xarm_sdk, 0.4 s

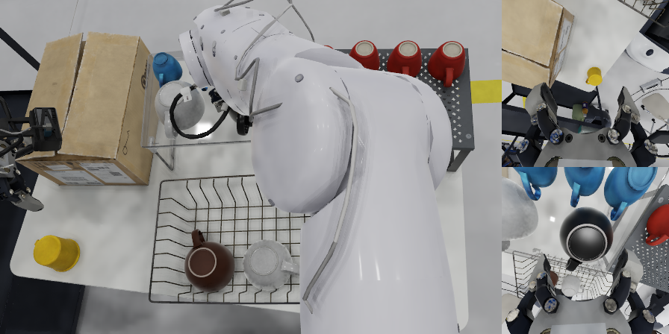R 566 -52 203, 27 9 -96, 32 -95 0, 106. L 382 307 264, 4 -9 -100, -91 -41 0, 106. Camera 155 -209 887, 36 19 -91, 6 -98 -18
right.set_servo_cartesian([566.1, -52.1, 202.6, 179.8, -16.5, 18.9])
right.set_gripper_position(840)
left.set_servo_cartesian([382.2, 307.1, 264.1, 179.8, -5.3, -65.5])
left.set_gripper_position(840)

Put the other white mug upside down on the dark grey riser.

right.set_servo_cartesian([447.5, -62.7, 171.2, 179.9, -12.5, 32.1])
right.set_gripper_position(850)
left.set_servo_cartesian([382.2, 307.1, 264.1, 179.9, -5.3, -65.6])
left.set_gripper_position(844)
